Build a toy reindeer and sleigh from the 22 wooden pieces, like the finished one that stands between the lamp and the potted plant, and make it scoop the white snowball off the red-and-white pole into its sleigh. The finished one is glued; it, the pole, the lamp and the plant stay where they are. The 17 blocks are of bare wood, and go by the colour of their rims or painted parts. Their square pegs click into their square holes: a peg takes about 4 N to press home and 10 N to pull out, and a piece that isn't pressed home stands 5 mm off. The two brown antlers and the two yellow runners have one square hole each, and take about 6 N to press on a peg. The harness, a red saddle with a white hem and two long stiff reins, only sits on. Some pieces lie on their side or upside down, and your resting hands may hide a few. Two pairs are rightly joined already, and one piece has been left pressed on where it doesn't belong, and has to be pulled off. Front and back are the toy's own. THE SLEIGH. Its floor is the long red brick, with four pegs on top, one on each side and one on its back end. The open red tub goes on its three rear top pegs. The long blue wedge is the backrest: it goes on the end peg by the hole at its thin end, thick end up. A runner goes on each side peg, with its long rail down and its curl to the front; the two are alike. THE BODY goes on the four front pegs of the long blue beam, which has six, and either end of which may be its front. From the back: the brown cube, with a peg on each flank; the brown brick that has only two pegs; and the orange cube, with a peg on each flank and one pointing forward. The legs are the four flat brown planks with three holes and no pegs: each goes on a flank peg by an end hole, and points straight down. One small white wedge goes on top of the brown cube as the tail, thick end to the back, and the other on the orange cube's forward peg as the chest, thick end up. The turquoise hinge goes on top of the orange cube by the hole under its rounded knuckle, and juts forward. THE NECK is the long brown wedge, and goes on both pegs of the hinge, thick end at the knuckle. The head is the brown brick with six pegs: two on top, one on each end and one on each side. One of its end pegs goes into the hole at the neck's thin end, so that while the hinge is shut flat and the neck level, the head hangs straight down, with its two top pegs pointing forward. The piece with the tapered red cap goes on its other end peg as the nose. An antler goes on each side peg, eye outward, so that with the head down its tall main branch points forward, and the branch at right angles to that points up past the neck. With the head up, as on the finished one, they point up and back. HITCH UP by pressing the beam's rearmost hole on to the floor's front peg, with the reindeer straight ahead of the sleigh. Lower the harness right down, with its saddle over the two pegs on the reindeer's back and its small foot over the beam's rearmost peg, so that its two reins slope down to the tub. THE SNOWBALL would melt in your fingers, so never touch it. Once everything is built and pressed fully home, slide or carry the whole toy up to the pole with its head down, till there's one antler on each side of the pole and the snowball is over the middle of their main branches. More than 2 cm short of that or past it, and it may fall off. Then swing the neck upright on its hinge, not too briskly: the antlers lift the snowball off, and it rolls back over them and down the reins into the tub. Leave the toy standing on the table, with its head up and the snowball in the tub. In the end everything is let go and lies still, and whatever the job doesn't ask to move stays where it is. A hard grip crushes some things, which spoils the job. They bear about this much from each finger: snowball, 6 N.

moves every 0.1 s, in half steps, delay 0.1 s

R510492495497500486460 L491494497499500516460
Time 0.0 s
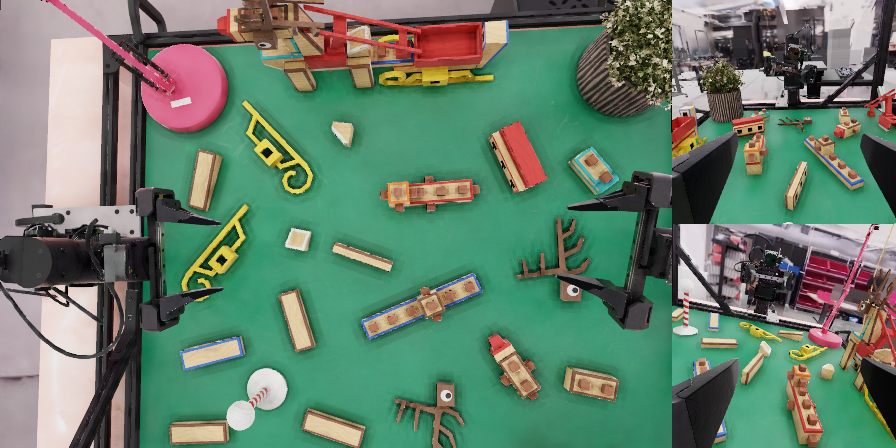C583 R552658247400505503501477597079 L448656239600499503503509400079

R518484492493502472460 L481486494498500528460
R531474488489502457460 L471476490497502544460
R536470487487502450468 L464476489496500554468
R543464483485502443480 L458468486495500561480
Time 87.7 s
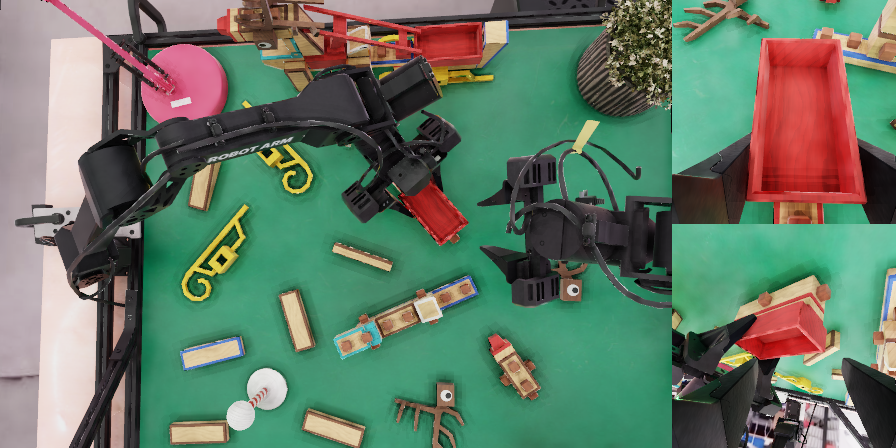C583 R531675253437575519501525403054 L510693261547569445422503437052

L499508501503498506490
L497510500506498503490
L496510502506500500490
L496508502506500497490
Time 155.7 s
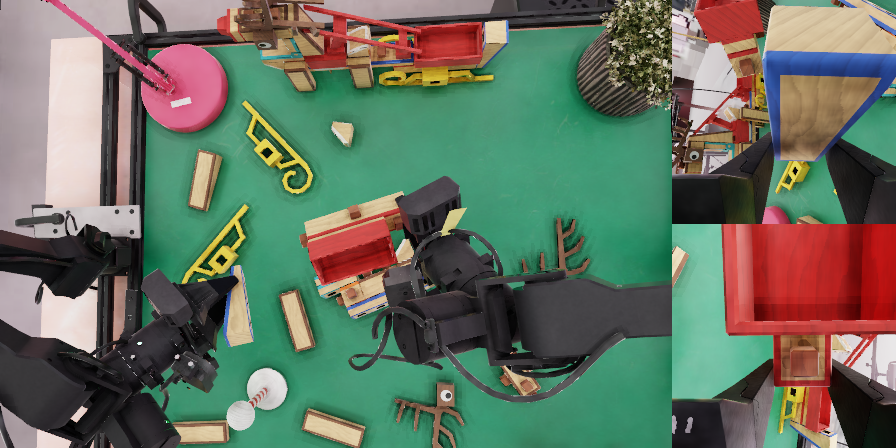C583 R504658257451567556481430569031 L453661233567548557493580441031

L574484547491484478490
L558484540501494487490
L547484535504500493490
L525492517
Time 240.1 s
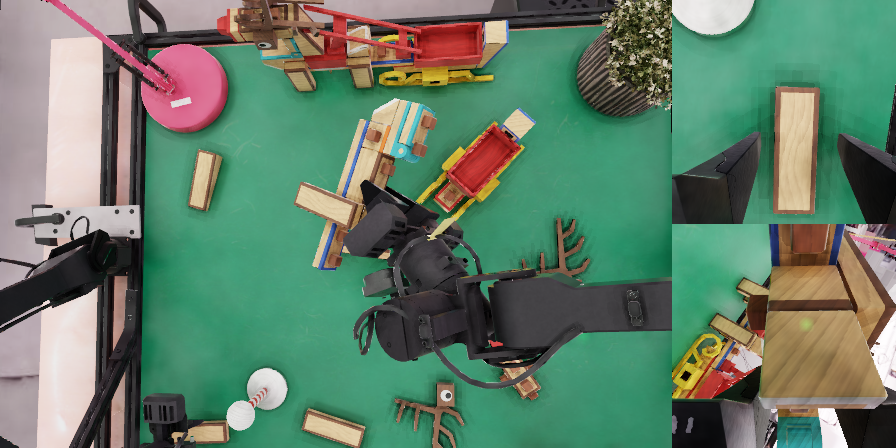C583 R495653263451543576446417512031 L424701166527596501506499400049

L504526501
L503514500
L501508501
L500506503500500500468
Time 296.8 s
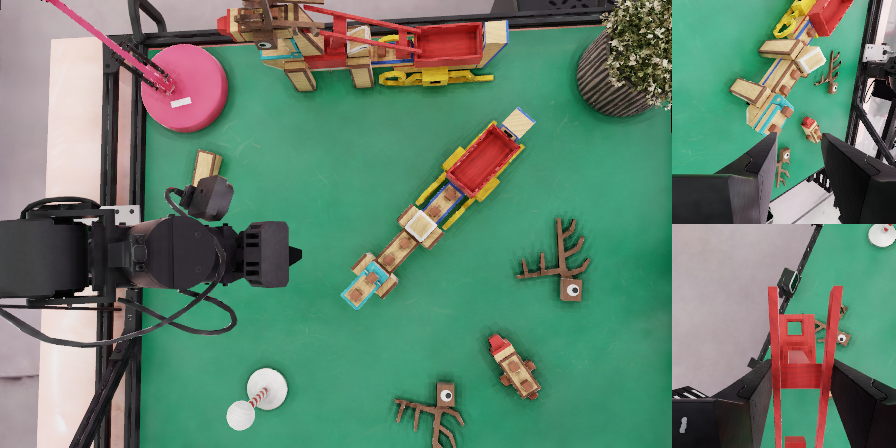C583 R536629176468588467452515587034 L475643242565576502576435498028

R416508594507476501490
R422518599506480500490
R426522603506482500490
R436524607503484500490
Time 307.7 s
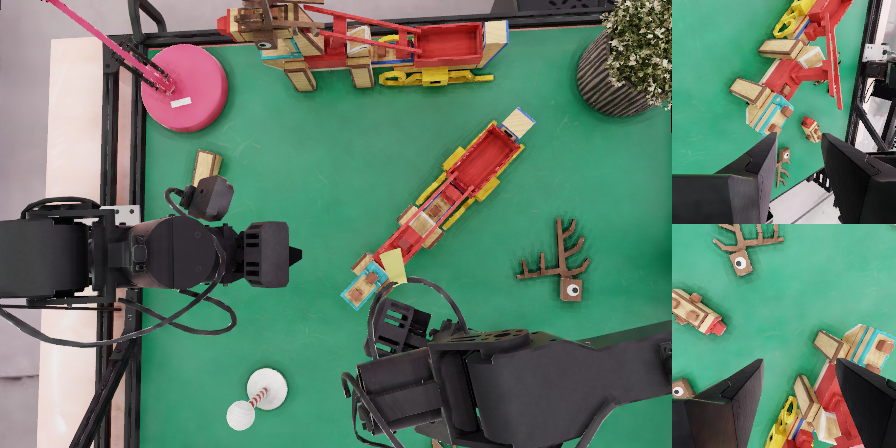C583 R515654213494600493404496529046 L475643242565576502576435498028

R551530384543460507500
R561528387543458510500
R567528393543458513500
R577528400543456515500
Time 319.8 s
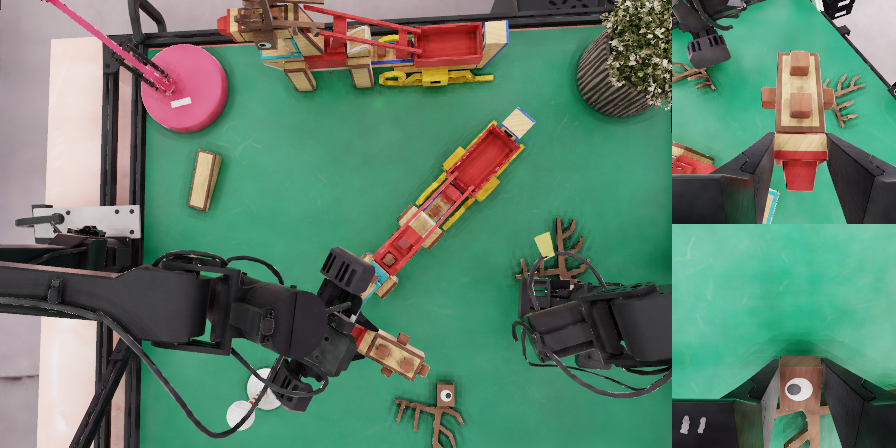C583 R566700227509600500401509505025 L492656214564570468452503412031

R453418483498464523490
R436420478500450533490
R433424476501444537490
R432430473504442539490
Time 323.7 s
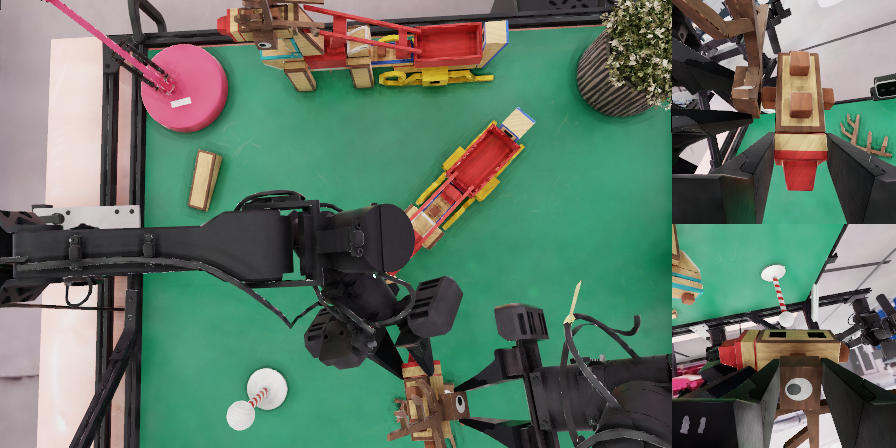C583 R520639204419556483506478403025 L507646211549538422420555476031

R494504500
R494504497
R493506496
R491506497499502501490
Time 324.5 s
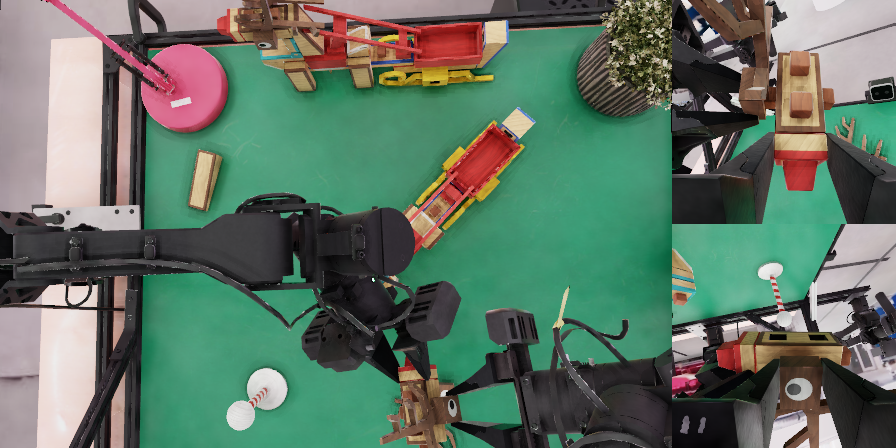C583 R518640203418554482507478403025 L506646209547538421419554477031

R491510497 L504496504
R491510497 L504496504
R494510497501504499490
R493512496 L502498504
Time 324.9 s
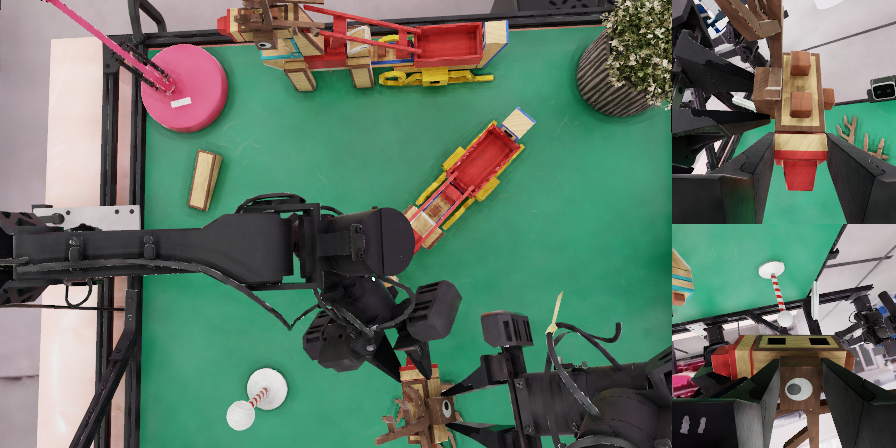C583 R516642202417554483506478403025 L506646210548538421419554477031

R493512496 L503496503
R494512497500502500490 L504494504
R500500500 L504494504
R500500500 L504494507
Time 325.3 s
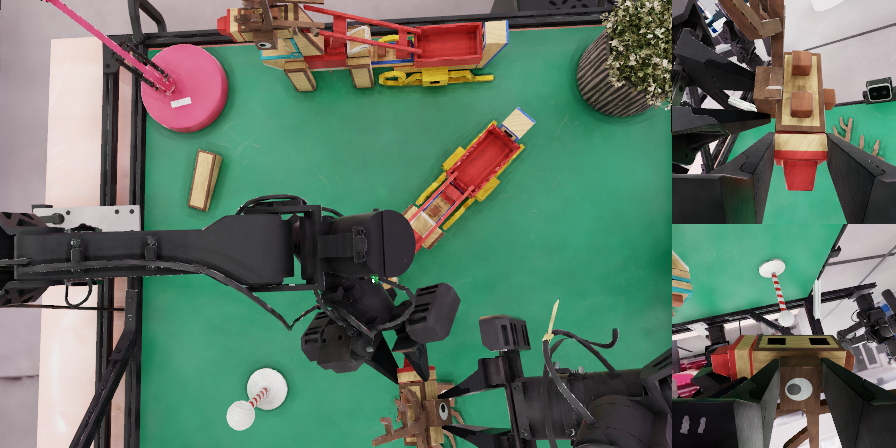C583 R516642201417553485504478402025 L505647209547539420418553477031

R500500500 L506492505
R501502501 L504494504
R503502500 L503496506
R504502501 L503496506
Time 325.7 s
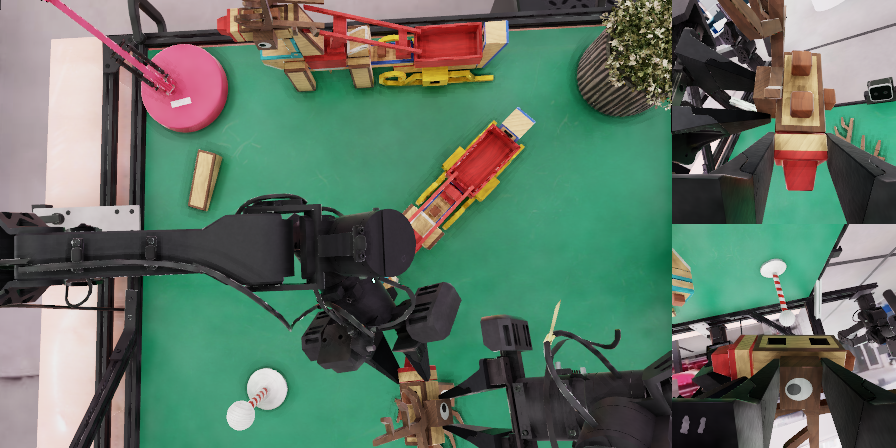C583 R516642201417554485504479402025 L506646209547538421418553477031

L504496507
R501504499 L504496504
R500506497 L503498503
R497508497 L501496501
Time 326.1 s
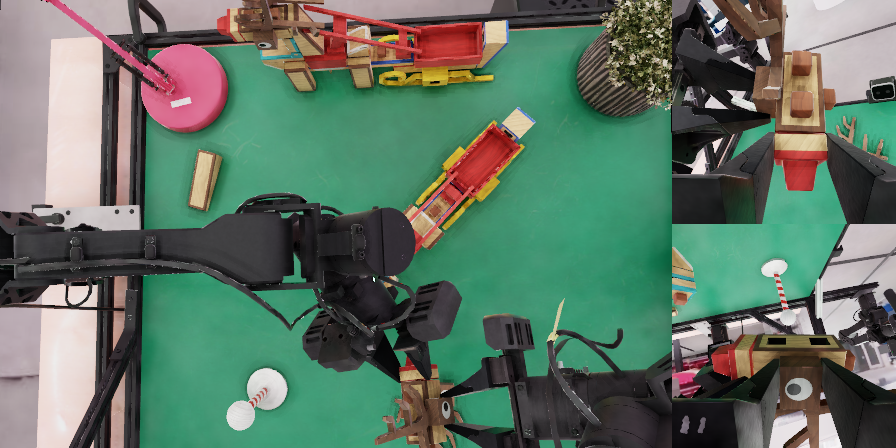C583 R516642202417554486503479402025 L506646209548538421419554477031

R497508497500500500490 L501496501
R503500503500498500490 L502496504
R507494510500496497490 L502496504
R506496505 L503498503
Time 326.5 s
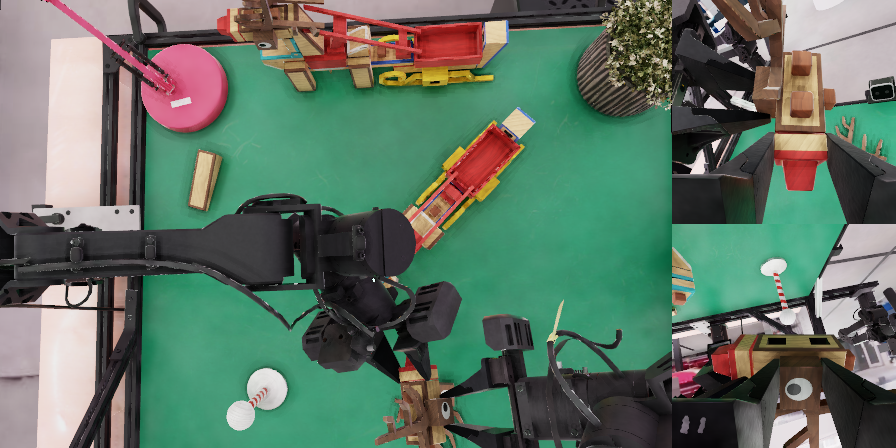C583 R516642202417553485504478402025 L506646210548538421419554477031

hold
hold
hold
hold
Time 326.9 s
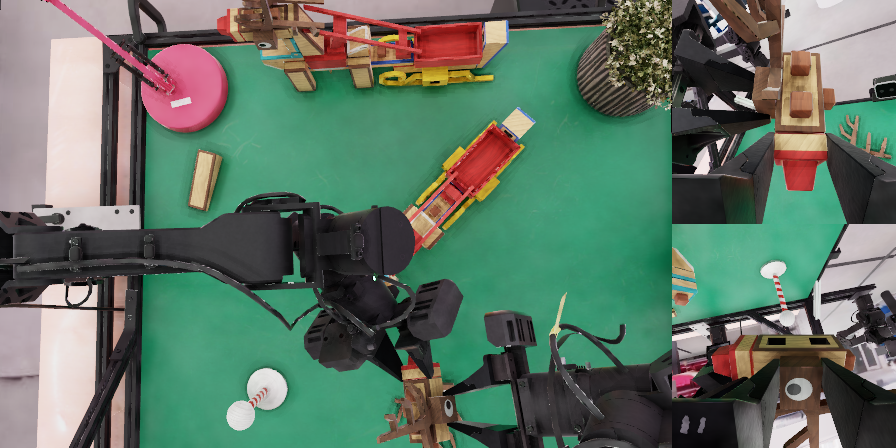C583 R517641202417554484504478402025 L507646210549538422420555477031

R500500500500500500514
R500500500500500500514
R500500500500498500511
hold
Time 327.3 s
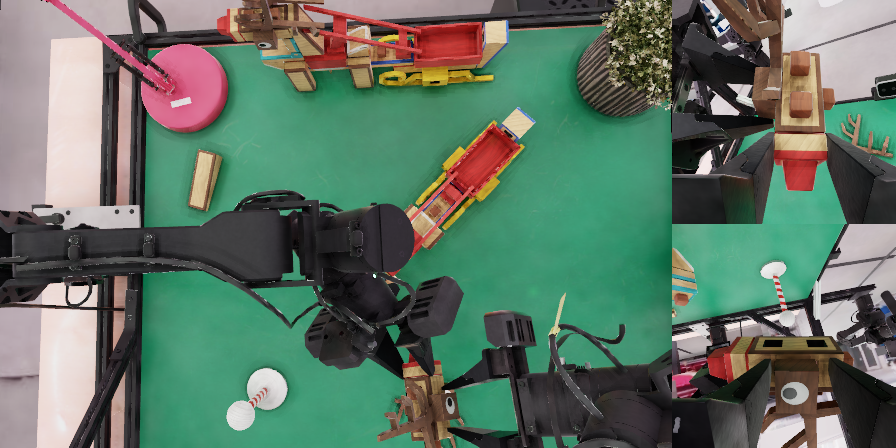C583 R517641202418554484505478402037 L507646211550538422420555476031

hold
hold
hold
R524484506
R547466514
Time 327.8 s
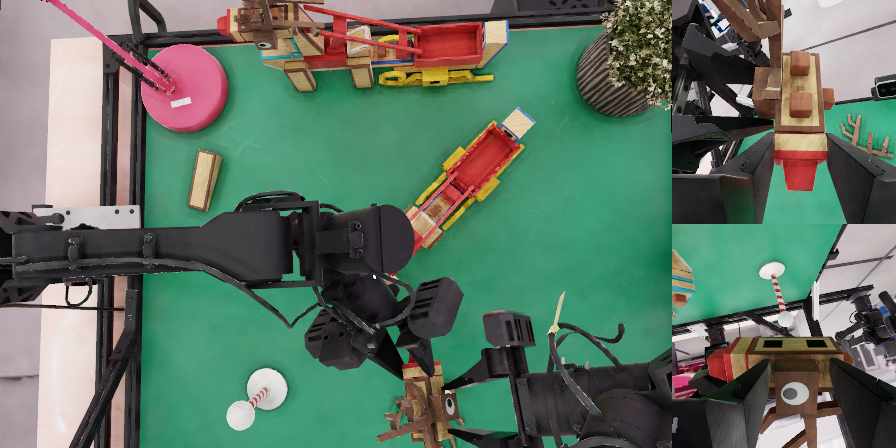C583 R518641202418554483505478403038 L507646210549538422420555476031

R543478504487512479500
R527498492472524460500
R504532481464536448506 L489480506
R489554476465540446506 L476460511
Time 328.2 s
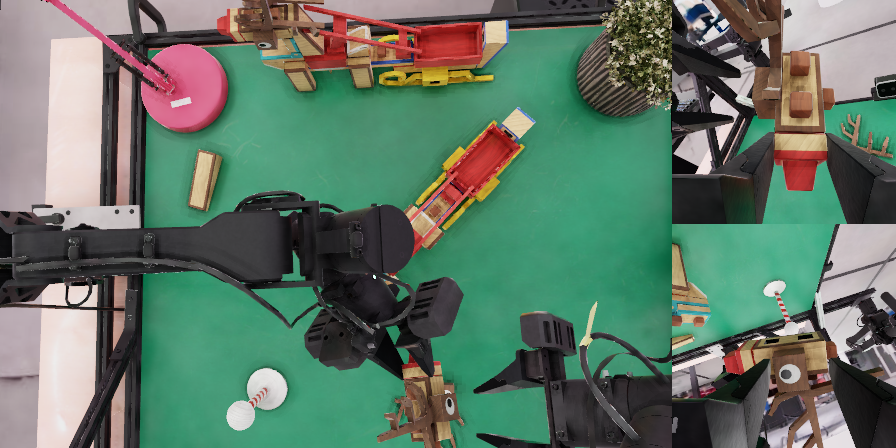C583 R524638202426566485489467406039 L506645211549538422420555476031

R481570474468544446500 L459438514
R481574474470546447500 L450426516
R484580477474552449500 L438422516
R485584478480554448500 L433422514
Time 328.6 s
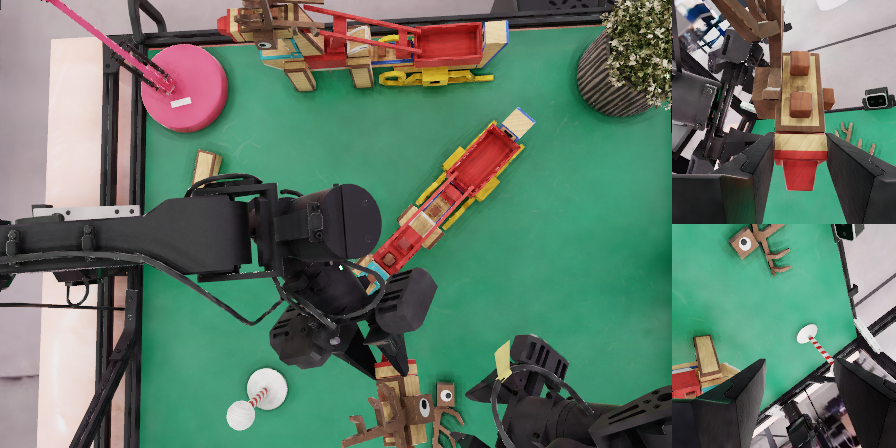C583 R521651197451587489448461424043 L498633213549538422420555476031

R489588482484558450500 L437434512
R492590482487558452500 L442442509499502501490
R498592485493560455500 L452458505
R502594486496562455500 L459464503
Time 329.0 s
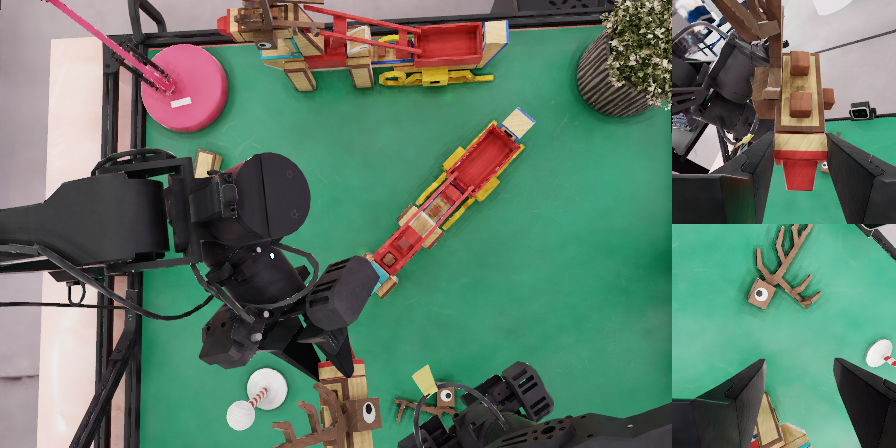C583 R519669193479598495413480456043 L486619216549538421420554476031

R505590488500556462500 L479482502
R508584491503550467500 L494494500
R507570496502536477500
R504562498502526483500
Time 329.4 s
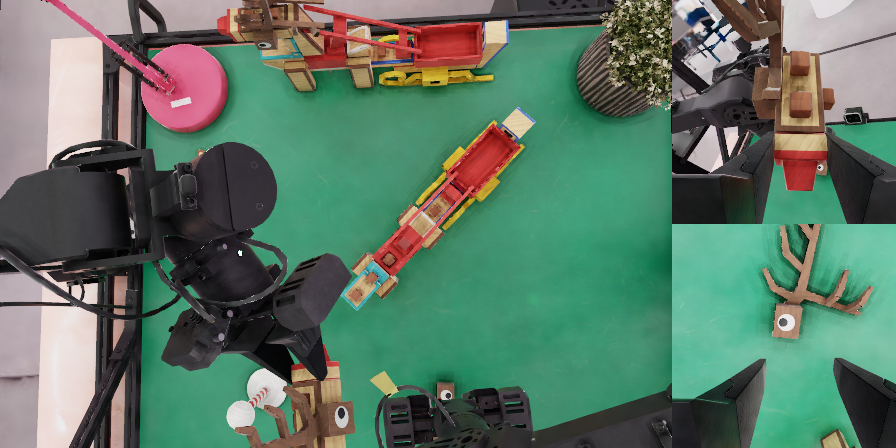C583 R520686192504600500400504491043 L482615216549538421420554476031

R504536498501514493500
R500512500
hold
hold
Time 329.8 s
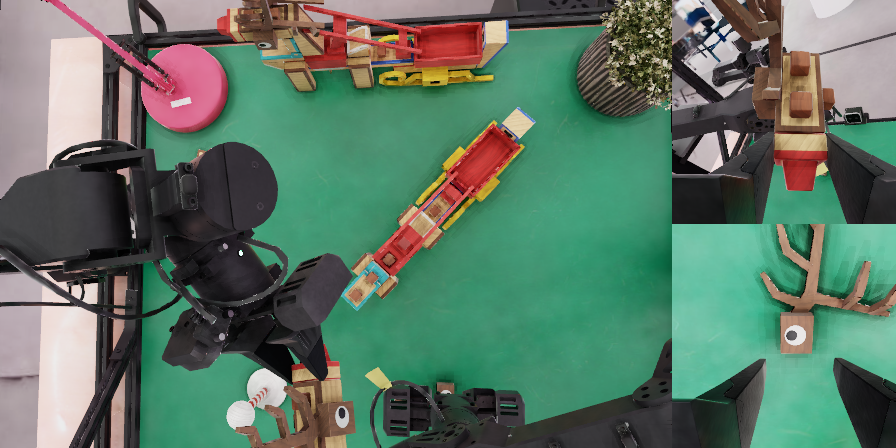C583 R520693191508600501400508501043 L482616216549538421419554476031

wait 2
R500516500500498497500
R500532500
R503540500
R501540499
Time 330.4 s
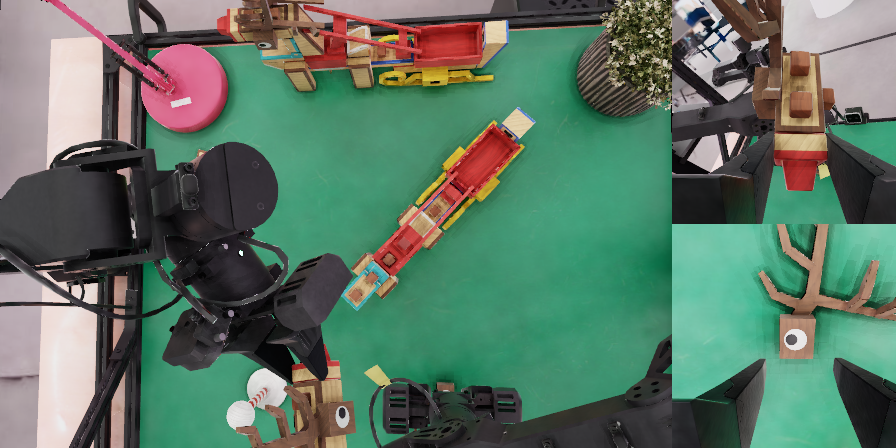C583 R520696191509600501400509500043 L482616216549538421419554476031

R500532500
R500524500
R501514501
R501508499
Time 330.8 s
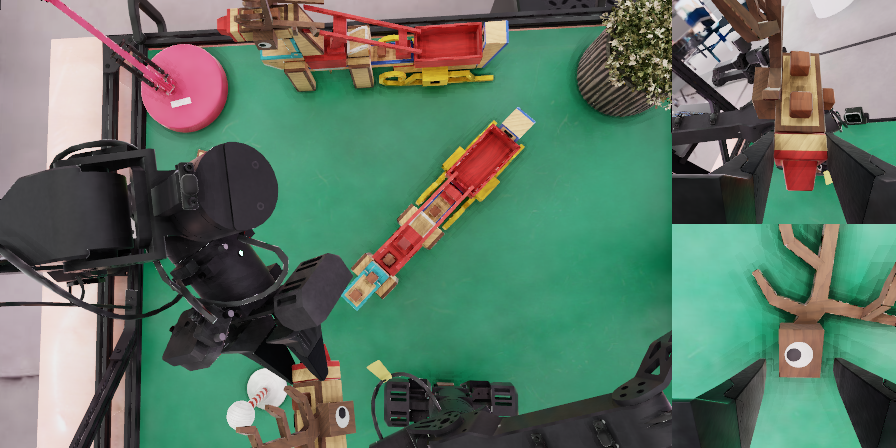C583 R520702191509600501400509500043 L482616216549538421419554476031

R501504499501500499467
R500502500501500499467
R500500500500500500479
R500500500499500499486
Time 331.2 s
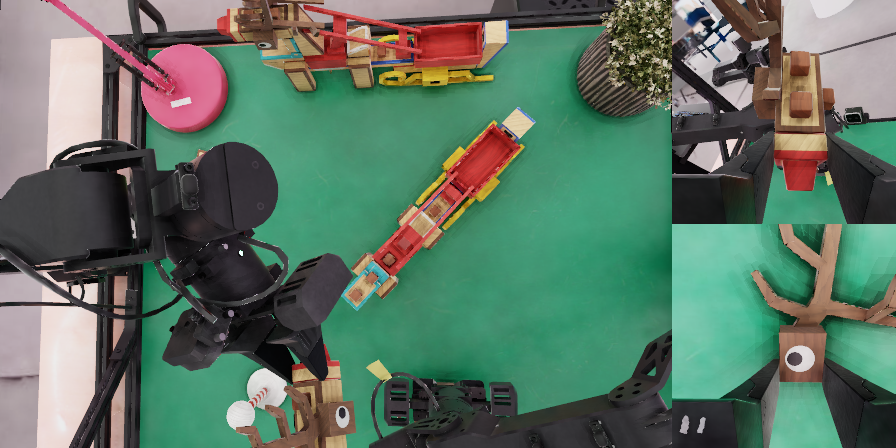C583 R520703191510600501400510499025 L482616216549538421419554476031

R501500499500500500486
R500500497500500500486
hold
hold
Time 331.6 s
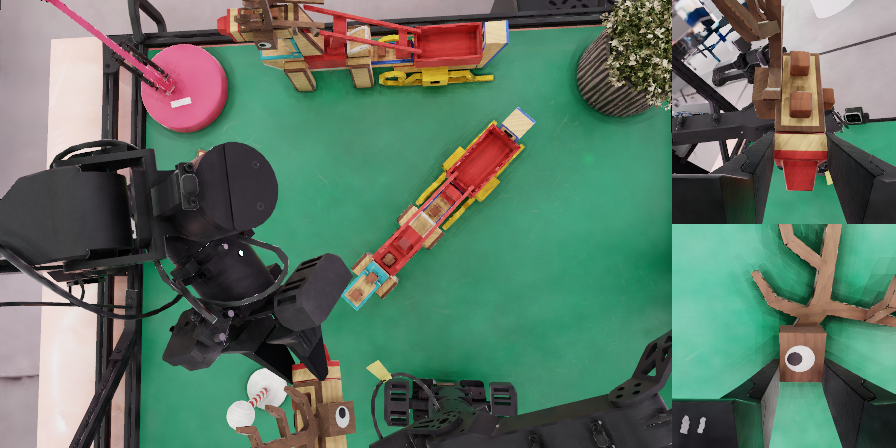C583 R520703191510600501400510499025 L482616216549538421419554476031

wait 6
R500470503 L505508510498488511490
R500442503499502501490 L512516519495478520490
R505410515502514507490 L518526530491466530490
R512392528506526511490 L520528537489458536490
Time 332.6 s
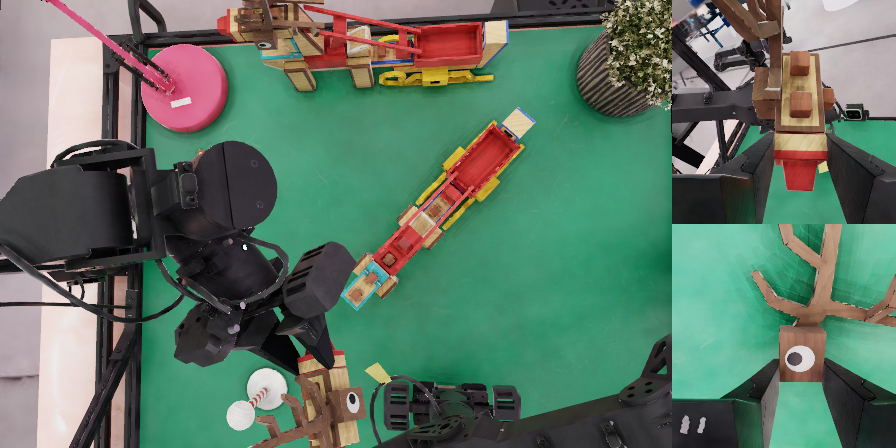C583 R521696192510600501400510501025 L484618218553541425418547467031

R521384545508540518490 L521530545484450537490
R532384557509548522490 L520530549482446537490
R542394566508558527490 L519530550480446536490
R548400575507562528490 L519528550479444532490
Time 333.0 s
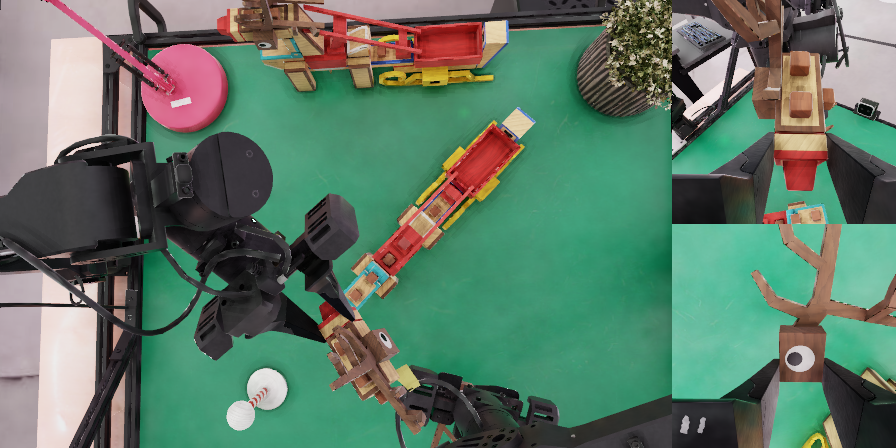C583 R525673201497600505404496529025 L488623226564549441426521437031

R548412577503564532490 L515526552476442529490
R550420579500564535490 L513524553475440526490
R538432574499564537490 L512522555474440522490
R527438571496564540490 L511522556472440521490
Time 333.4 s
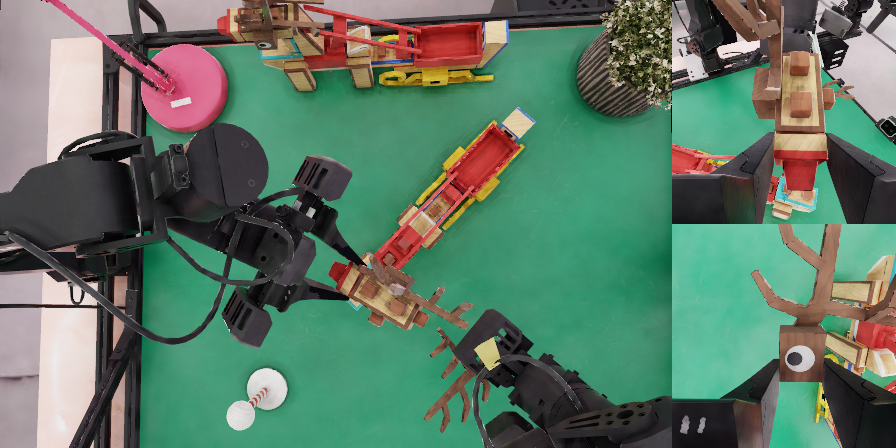C583 R534655216478597513429475566025 L491627236574556461455496411031

R511446568493562540490 L506518558471440517490
R504448564492562541490 L504516558471438514490
R488450557490562543490 L502516557472438510490
R478452556489560544490 L499514557471438508490
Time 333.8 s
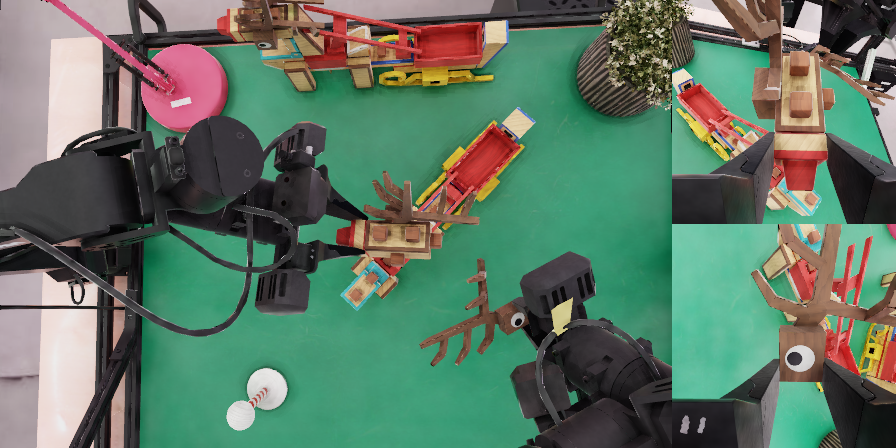C583 R536644229460589523473464589025 L494631246579559483497475403031

R464452554488558546490 L496512557470440502490
R455452554488558546490 L495512555470440500490
R445452553486556547490 L495508550474446498490
R440456556486556547490 L495506544476452497490
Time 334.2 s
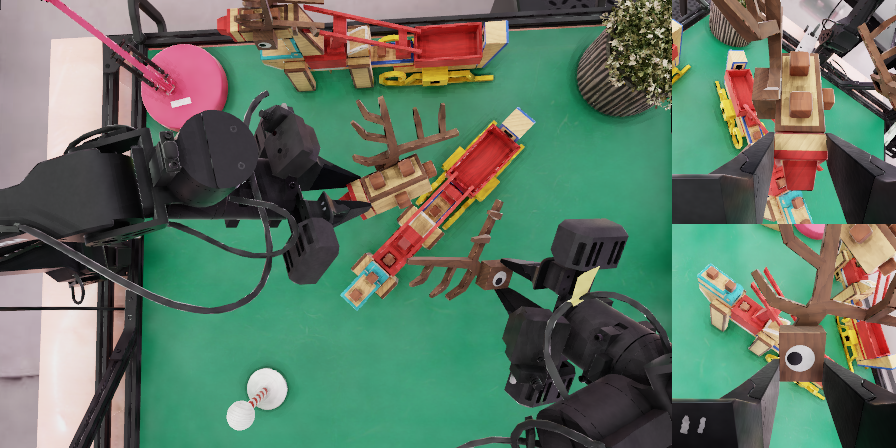C583 R528635240446576536522471593025 L495632257580560505536458417031

R436460563486554550490 L493504534481462496490
R433466572486554550490 L494502527486470495490
R436482575490544543490 L496502516491484497490
R440498576493534534490 L499500504497494500490
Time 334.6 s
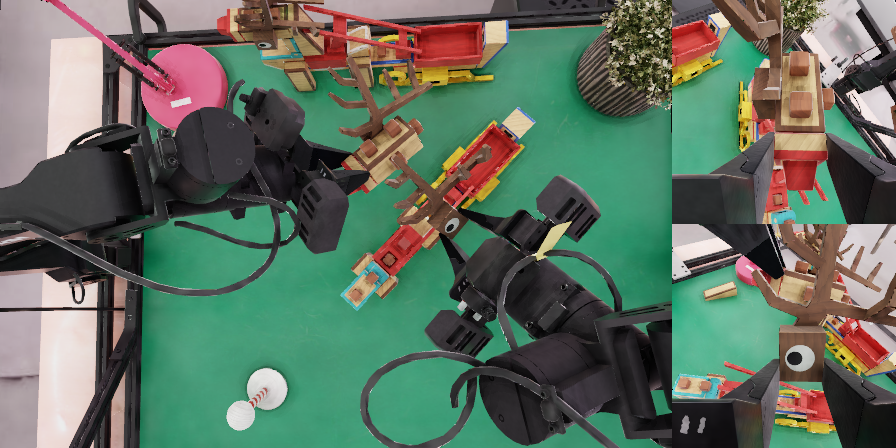C583 R515628253439560552561493579025 L495633264579559517554448434031

R454512564495520520490
R464518551498510511490
R483512525
R495506509
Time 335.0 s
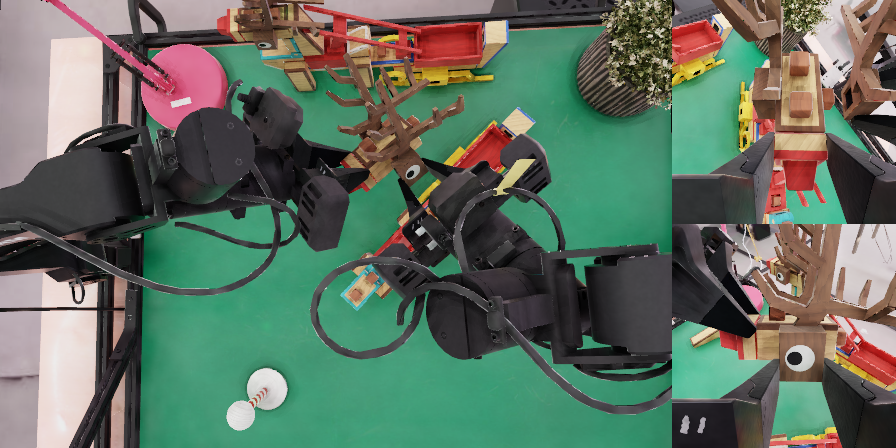C583 R507630265439554558571504570025 L495633264578559518555448435031

hold
hold
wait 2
R501500501497502500490
hold
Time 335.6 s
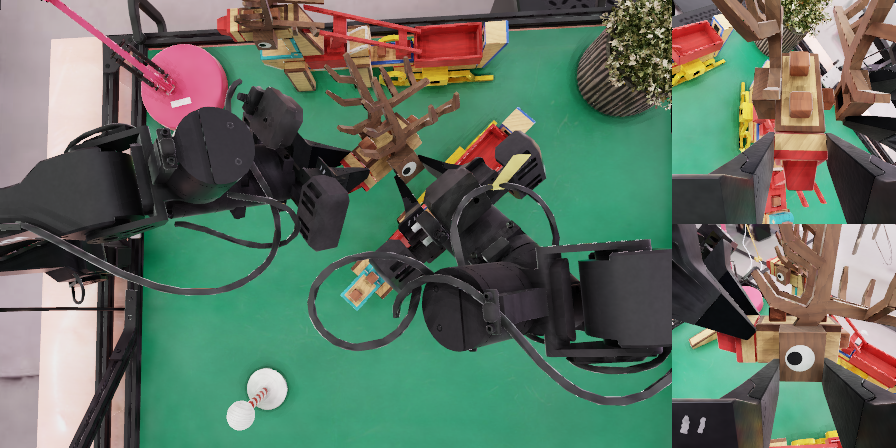C583 R506631265439554558571504571025 L495633264578559518555448435031

R499502501
R497504503
R496504504
R496504504
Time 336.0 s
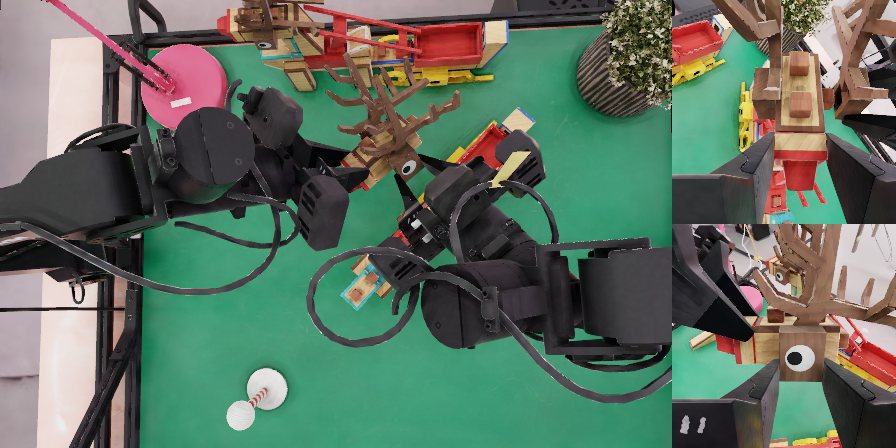C583 R506631266439554558571505570025 L495633264578559518555448435031

R496504504
R496504504
R496504504
R495504506
